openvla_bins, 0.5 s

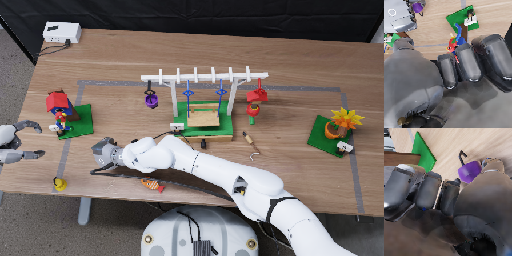R -273 86 1182, 2 -25 97, 100 2 -2, 53, tips -52 -134 238, -49 -196 237, -20 -146 137, 1 -146 132, 19 -154 122. L -426 43 931, 51 24 82, -32 -84 45, 58, tips -41 137 235, -40 205 236, -8 146 136, 12 148 130, 31 153 121. Camera 1133, 0 -43 -90

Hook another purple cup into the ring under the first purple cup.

129 126 136 128 128 128 149 128 128 128 128 128 128 128 128 128 128 128 128 128 128 128 128 128 128 128 128 128 160 128 128 128 128 128 128 128 128 128 128 128 128 128 128 128
